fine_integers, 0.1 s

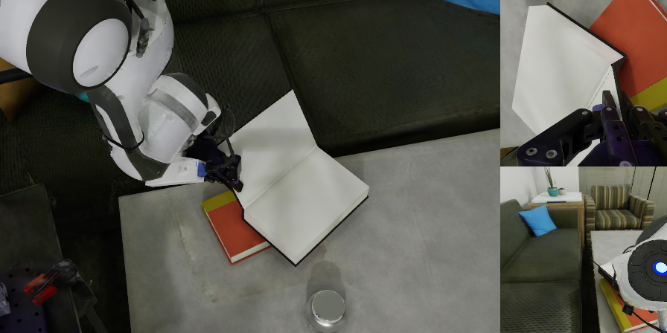R 517 259 133, 45 -34 -83, -61 56 -56, 11. Camera 315 -312 1093, 21 52 -83, 92 -38 0
51705,25906,13309,-11272,25152,-7438,1077

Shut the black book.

48820,28152,13933,-11662,25528,-6466,20
